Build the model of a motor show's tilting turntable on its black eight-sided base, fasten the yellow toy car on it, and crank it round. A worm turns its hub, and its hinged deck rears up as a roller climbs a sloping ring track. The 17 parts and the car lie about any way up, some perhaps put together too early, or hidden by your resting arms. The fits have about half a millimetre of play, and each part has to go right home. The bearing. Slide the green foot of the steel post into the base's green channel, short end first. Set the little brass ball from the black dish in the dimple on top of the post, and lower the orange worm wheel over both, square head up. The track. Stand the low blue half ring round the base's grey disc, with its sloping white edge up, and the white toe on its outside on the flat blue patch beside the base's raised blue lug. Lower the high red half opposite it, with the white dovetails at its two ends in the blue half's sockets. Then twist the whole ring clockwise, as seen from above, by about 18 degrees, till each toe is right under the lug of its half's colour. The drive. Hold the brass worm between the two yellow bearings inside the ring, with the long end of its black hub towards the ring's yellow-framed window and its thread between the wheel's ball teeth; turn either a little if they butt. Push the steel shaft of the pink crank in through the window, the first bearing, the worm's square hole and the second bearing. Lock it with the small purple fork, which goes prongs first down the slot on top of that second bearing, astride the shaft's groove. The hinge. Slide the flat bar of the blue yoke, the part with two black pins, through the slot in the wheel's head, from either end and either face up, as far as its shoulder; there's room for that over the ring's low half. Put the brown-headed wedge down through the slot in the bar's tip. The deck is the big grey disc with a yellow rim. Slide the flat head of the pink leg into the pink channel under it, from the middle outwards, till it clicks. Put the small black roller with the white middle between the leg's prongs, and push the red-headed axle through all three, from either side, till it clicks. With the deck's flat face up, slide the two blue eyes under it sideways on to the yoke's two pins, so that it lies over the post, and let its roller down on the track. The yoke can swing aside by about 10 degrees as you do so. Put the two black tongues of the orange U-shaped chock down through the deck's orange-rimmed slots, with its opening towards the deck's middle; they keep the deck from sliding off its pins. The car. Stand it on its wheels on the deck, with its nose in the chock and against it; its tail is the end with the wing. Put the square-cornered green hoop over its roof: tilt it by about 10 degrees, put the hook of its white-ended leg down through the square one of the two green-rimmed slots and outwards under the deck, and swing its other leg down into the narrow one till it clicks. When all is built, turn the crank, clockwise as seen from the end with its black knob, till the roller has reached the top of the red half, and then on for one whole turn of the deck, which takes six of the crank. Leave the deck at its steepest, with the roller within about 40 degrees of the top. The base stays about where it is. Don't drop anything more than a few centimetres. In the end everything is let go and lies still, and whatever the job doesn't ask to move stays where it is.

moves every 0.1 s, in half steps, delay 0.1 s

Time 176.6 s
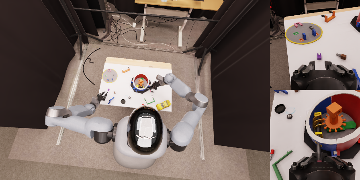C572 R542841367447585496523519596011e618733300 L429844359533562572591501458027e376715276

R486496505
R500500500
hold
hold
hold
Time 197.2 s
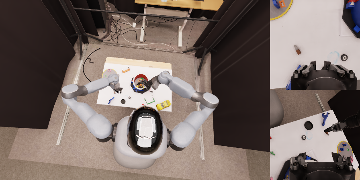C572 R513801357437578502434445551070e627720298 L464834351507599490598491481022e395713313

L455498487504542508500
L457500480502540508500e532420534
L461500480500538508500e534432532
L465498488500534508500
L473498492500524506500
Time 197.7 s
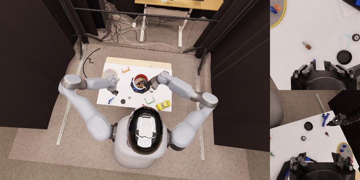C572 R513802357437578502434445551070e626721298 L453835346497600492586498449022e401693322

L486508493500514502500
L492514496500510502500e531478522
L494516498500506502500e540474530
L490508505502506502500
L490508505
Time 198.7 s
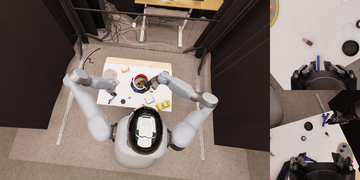C572 R513802356437578502434445551070e626721298 L448839344494600492578500437022e412685329

Le525486513
L498496506
L498498506
L500498506
L500498504
L500498506
L498498506
L498498506
L500498506
L500498506
L498498506
L498498506
L498498506
L498498506
L498498506
L500498504
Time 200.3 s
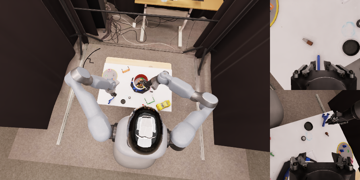C572 R513802356437578502434445551070e626721298 L448840343494600492578500437022e415684331

hold
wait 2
L500518500
L498532500
L496534496e531516520
L498526498e535508520
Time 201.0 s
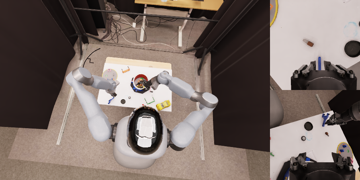C572 R513802356437578502434445551070e626721298 L448843344494600493578500437022e416686332

L496522500
L496520496
L498518494
L500514496e525504513
L500510498e529498512
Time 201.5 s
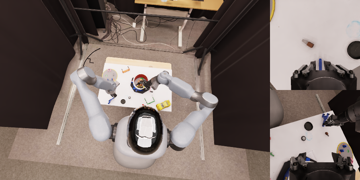C572 R513802356437578502434445551070e626721298 L448848344494600493578500437022e421688334

L498508498
L496508502
L500512498
L500510496
L500504496e512500505
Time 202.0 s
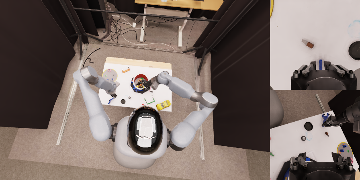C572 R513802356437578502434445551070e626721298 L447850344494600493578500437022e425689336

L502502498500500500477e510498505
L500500500500500502477
L500500500500498500485
L502500498500500500493
L502500498500500500493
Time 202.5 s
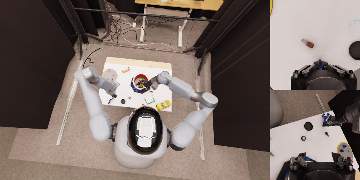C572 R513802356437578502434445551070e626721298 L447850344493600493578501437008e426688336

L502500500500500500493
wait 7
L500478500
L498454500
L529442512497498486493
L557444519495496474493
L566452528494496470493
L562460530496496472493
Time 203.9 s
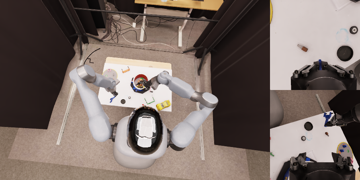C572 R513802356437578502434445551070e626721298 L455839345505599489578489438008e422681334

L550470525497496476493e498488496
L554470525495496476493e502490500
L556470527495498474493
L552470527497498476493
L550472525497496476493
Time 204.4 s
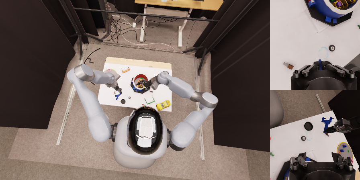C572 R513802356437578502434445551070e626721298 L471831351528595485574468441008e421679333

L555472523494496472493
L551474523495496474493
L549474523495496476493e504512504
L556470525495496474493e506516506
L551474523497496476493
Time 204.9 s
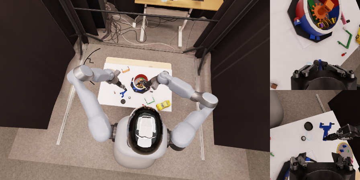C572 R513802356437578502434445551070e626721298 L485823356550585481566449445008e419682333

L551474523495496476493
L557470521495496474493
L551474523495496476493
L553474521495498474493
L553474523495498474493
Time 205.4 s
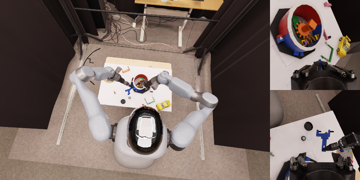C572 R513802356437578502434445551070e626721298 L500815361568570479554433450008e420688334

L549476523497496478493
L529486514497498486493
L523490509497498488493
L525490511497498488493
L527488508497500488493
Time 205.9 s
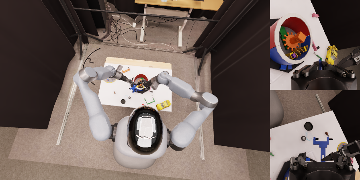C572 R513802356437578502434445551070e626721298 L510810365579558478544423453008e422694335

L521490509497500490493
L514492507498498494493
L510494505500498494493
L512494503
L510498501498500496493
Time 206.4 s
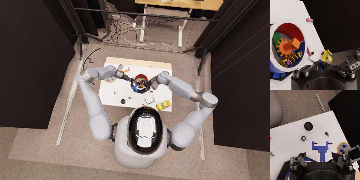C572 R513802356437578502434445551070e626721298 L514807367583552478539420455008e424697336

L510496503498500494493
L508496504
L506498502
L506498500
hold
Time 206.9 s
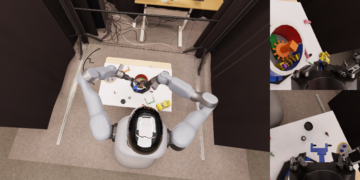C572 R513802356437578502434445551070e626721299 L516806368584549478536418455008e425698336

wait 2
R488512501
R480520503500498504500
R478522499
R486522501
R486516499
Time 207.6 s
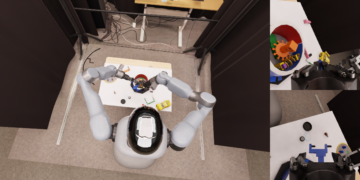C572 R510805357436576502434444550070e624723300 L516806368584549478536418455008e425698336

R488514499
R492514498
R492512498
R492512498
R492510498
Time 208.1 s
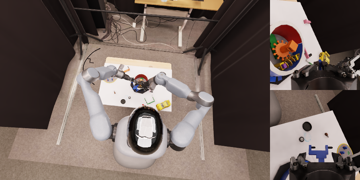C572 R507807357436576502434444550070e622725301 L516806368584549478536418455008e425698336

R492510498
R496506500
R498504498
R500502500500500500474
R498502498498500500474
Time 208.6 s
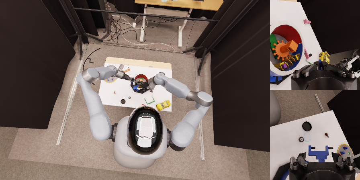C572 R506809357436576502434444550066e621726301 L516806368584549478536418455008e425698336

R498502498498500500481
R498500498500500500490
R498500498500500500490
R498500498500500500490
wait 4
L500500500500500498517
L500500500500500498517
L500500502500500498514
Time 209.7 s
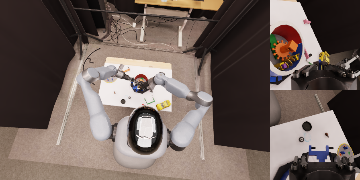C572 R506809357436577501434444550055e621726301 L517806368584549478536418455014e425699336

L498502502500500500505
L498504502
L498504500
L498504500
L498504498
L498504498
L498504500
L498504500
L498504500
L498504500
L498504500
L498504500
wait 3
L478490505
L459476512
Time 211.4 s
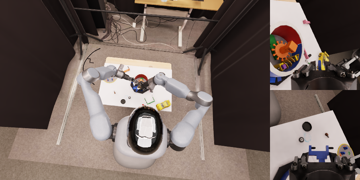C572 R506809357436576501434444550055e621726301 L516806368585548477535418455023e424698336

L437480518500492508500
L433492516499486516500
L438510500495480522500
L443522491494478526500
L445526483492478529500
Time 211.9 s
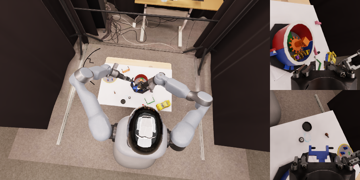C572 R506809357436576501434444550055e621726302 L501806371579559485550423462023e417691332

L445526485492476529500
R495512512490510495490 L445526485494476528500
R487524523477520489490 L443528483494478528500
R484528531473524486490 L445526485492478527500
R490526539475524485490 L445526487492476527500
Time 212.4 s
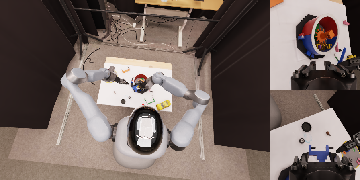C572 R504812359439579498437453562055e616727305 L487814368563578496576438480023e410682327

R490526539475524485490 L443528487494476528500
R490526541475526485490 L445528487494476528500
R488526539473526488490 L445528487494476528500
R490526539473526488490 L443528487494478528500
R492528541475526485490 L445528487494478528500
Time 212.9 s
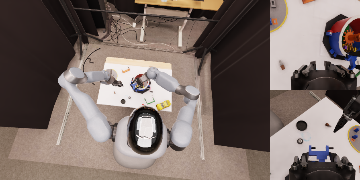C572 R500819366448585490448478582055e602730314 L472822366541591503591459502023e409678326

R492528539475526485490 L445528489494476528500e479520489
R508530540479522489490e437516518 L445528489492478529500e469534486
R526532541483518491490e449516511 L447530487492476527500
R525524525490510495490 L451530491494478526500
R509508512 L457524492495480522500e459564476
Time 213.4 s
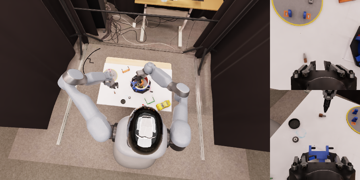C572 R501827374454587483462498592055e588733319 L457830364514599502596486523023e407682325

R500500502 L466520494497482516500e465558478
L484510497498490506500
L492514498498496504500
L490518501500496504500e487536489
L492520498500496504500e481546485
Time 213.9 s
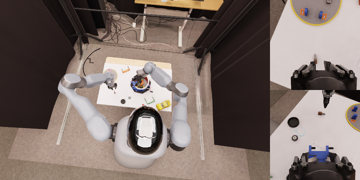C572 R501827375455587482462499593055e586733319 L451834363503600501595497532023e401692322

L492518496498494502500
L494514500
L494510502500498502500e489530487
L496510500e483538483
L494512496498496502500
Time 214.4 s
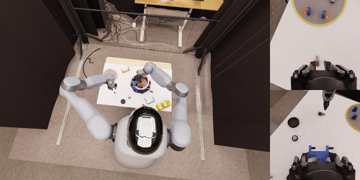C572 R501827375454587482462499593055e586733319 L450838363501600501594499534023e399700319

L492512498
L496506502e494518492
Le491516490
hold
hold
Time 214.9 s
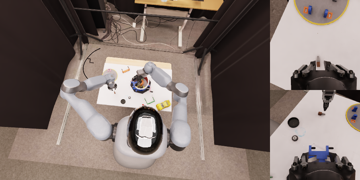C572 R501827375454587482462499593055e586733319 L449840362500600500594500535023e397704318

hold
hold
hold
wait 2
R504500502
R510500503
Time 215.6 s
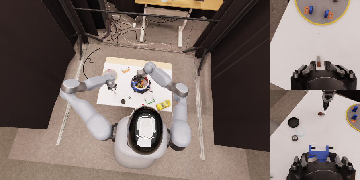C572 R501827375454587482462499593055e586733319 L449840362500600500594500535023e397704317

R512502505
R510502505
R508500506
R510500505
R512500507
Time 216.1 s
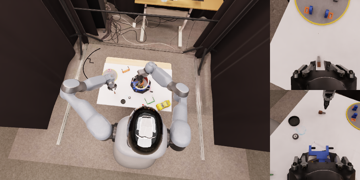C572 R503828375454587482462499593055e587733319 L449840362500600500594500535023e397704317

R512498507
R513498509
R515498509
R515500509
R517500509
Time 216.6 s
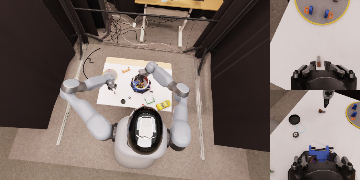C572 R506827376454587482462499593055e588733319 L449840362500600500594500535023e397704317

R512500507
R515500509
R515498509
R515498509
R514500507
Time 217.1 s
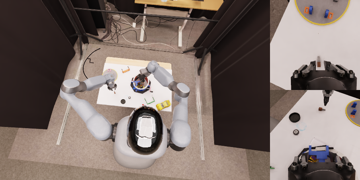C572 R508828377454587482462499593055e588732319 L449840362500600500594500535023e397704317

R514500507
R514498507e504486506
R515500509e504486506
R517500511
R517500509
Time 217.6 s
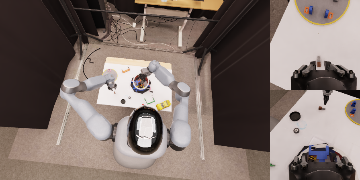C572 R511827378454587482462499593055e589731320 L449840362500600500594500535023e397704317

R514500507
R514500507
R515500509
R512500507
R512500507
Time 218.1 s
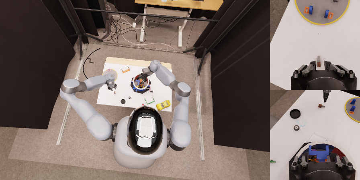C572 R513828379454587482462499593055e589731320 L449840362500600500594500535023e397704317

R512500507
R512500507
R510500505
R506500504
R506500504
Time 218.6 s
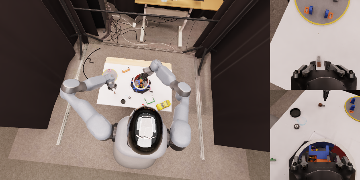C572 R515828380454587482462499593055e590730320 L449840362500600500594500535023e397704318

R504500504
R504500504
R504500504
R504500504
R504500504
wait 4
R500500502500500500514 L500516498488496495495
R500500502500500500512 L498530496477494491495
R500500500500500500509 L494526506484494495495e510542501
R496498496 L496524506494498498500e497544488
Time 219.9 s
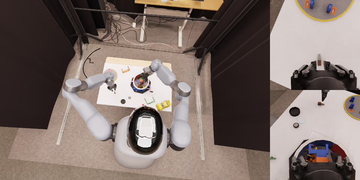C572 R516828381454587482463499593065e589730320 L449843361503599490593501537019e399707319

R496498496 L502524498
R498498496 L500524494
R498500498 L504518500
L508516500e497532486
R496500498 L506512498e493536482
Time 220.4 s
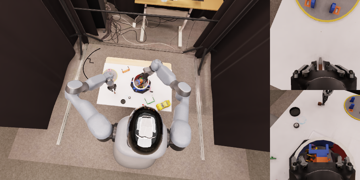C572 R516828381454587482463499593065e590730320 L448848362504599489593501538018e400714318

R496498496 L504512494
R496498496 L500512496
R496500496 L502512498
L504510500e497522490
Re500490504 L506504500e497520490
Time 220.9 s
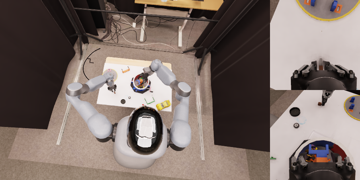C572 R516827380454587482463499593065e590730320 L448851361504599489593501538018e399718316

Re500490504 L506502498
L502502496498498498482
R496498498 L502502496498498498482
R496498498 L500502498500500500489
L500502500500500500492
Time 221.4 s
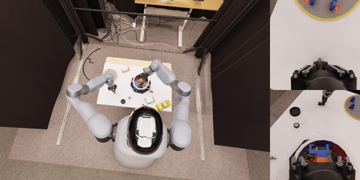C572 R516828380454587482463500593065e590729320 L449851361505599488592500538008e399721315

L500502498500500500492
L502500498500500500492
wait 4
R506476502
R510452503
R520446499512496501500 L500478500
R521456489524492505500 L498454500
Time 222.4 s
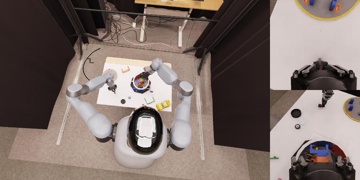C572 R517822381454587483462498593065e594726319 L449850361504599488592501538008e399721314

R523472475528490504500 L529446508502496496492e483504481
R512480469526488504500 L559452513502494492492e493520484
R506486472520488503500 L564468502499494490492
R509488475520490503500 L562474502499494490492
R513488477522492503500 L568474504499494490492
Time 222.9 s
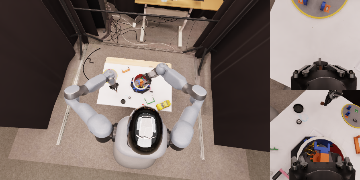C572 R523816377452588500456476587065e613722311 L456840362509599488590497543008e397722312

R514490473522490503500 L577472508499494490492e512534497
R512492471522490503461 L577468510501494490492e514544491
R512490471522490503461 L578474503499492488492
R514490471522490503471e543506451 L576474502499492488492
R512490473522490505490e539508450 L577472508499492488492e520538499
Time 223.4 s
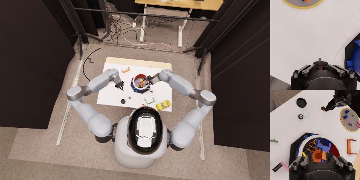C572 R527812373450585515451458576032e625720301 L474834363518598489587490549008e400728312

R511490475522492505500 L576470506499492488492e524548495
R513488477522492503500 L578474503499492488492
R512488473522492503500 L574474504499494490492
R514490473522492503500 L576472506499494490492e530540500
R514492473520492503500 L574470506499492490492e534550494
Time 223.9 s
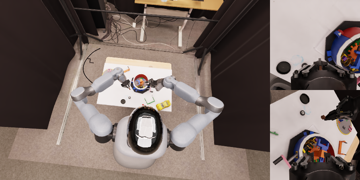C572 R532809369446579529448441562027e634719289 L491827365527596490582483555008e405735313

R513492475520490505500 L576472502499490488492
R515492475522490505500 L574472504499492488492
R519494475522492503500 L576470506499494488492
R516492473522492503500 L577470508499492488492e544546495
R515492475522492503500 L575468510501492488492e548552491
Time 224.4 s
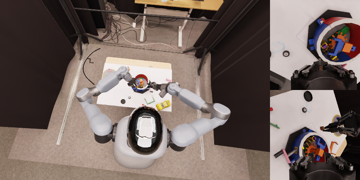C572 R536806364441569541446428543027e640717277 L509820366536593491576477561008e412742313

R515492475520492503500 L574474502499492488492
R509498483510496501500 L544484499500496494492
R509498485510496501500e506504474 L540482504500496494492
R507494488514496501500e508504471 L543482508500494494492e534528494
R513498485512496501500 L548480505500496492492e540534494
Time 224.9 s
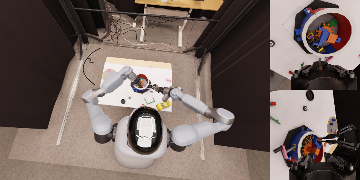C572 R539803360437561547445421529027e644716269 L522815367542590494570472565008e420749313

R507496490510496501500 L538486500498496492492
R508500492508498502500 L526490502
R506502492506498500500 L524490503500498496492
R506502494504498500500 L522490503e520514497
R504500496 L512494505e516514493
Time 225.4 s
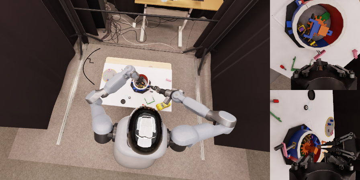C572 R541802359435557551446419521027e645715265 L529812367546589494567470567008e426754312

R498506498504500500500 L510498499
R494510502506498500500
R490512501506498502500
R494512504506498500500
R494512504506498500500
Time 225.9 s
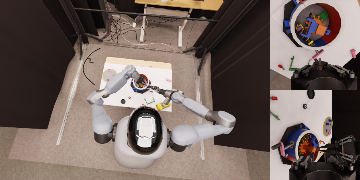C572 R539803359434554552446417516027e645716265 L531811367546588494567469567008e428755312

R496508504
R502508500
R502506500
R502504500
R502504500
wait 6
